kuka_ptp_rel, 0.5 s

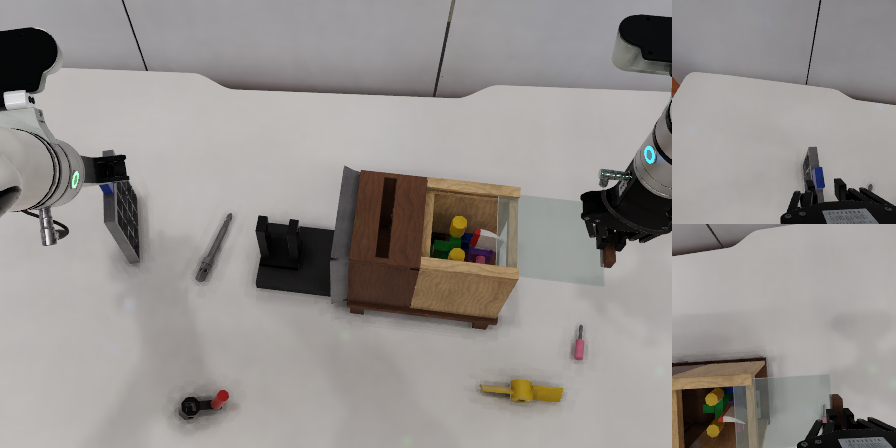R joints 68 83 -129 -55 -101 -84 -138, 411 -208 145, 0 -2 -100, -10 -100 2, 10. L joints -33 -76 117 96 -41 -72 -57, 454 308 163, 49 11 -86, 21 -98 0, 25. Camera 94 51 776, 46 2 -89, 4 -100 0

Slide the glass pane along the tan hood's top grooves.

R: PTP_REL {A1 1.65, A2 1.55, A3 -0.28, A4 1.11, A5 -0.20, A6 -0.07, A7 1.22}
R: GRIP(0.0)
L: GRIP(25.1)
